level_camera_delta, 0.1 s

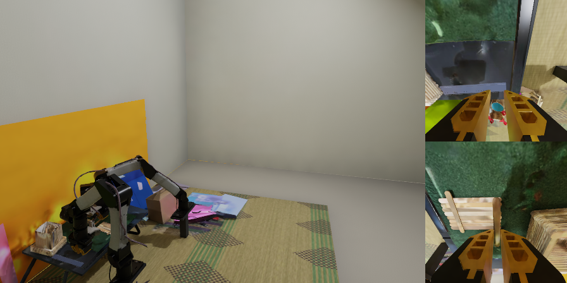R -609 790 1405, -10 99 9, -94 -13 32, 8. L -600 812 1136, -11 99 7, 94 13 -31, 20. Camera 855, 0 25 97, 100 0 0

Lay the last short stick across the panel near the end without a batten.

R506512496500497498495 L500500500500500500499
